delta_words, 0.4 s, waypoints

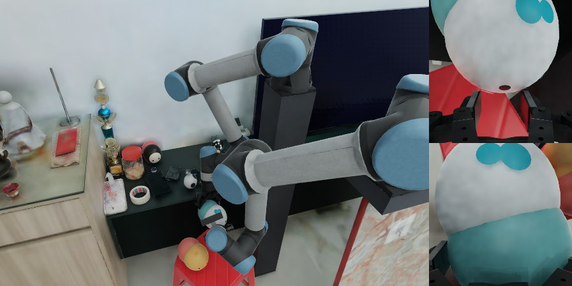R -22 1056 921, 2 94 -35, -85 -17 -50, 85. L 22 1075 810, 6 73 68, 93 -30 23, 38. Camera 1212, 0 59 81, 100 0 0

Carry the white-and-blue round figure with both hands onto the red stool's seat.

R right 14 down 22 near 31 tipnear 1 ccw 2 tipright 1 close 1 L right 3 down 18 near 21 tipaway 1 close 1
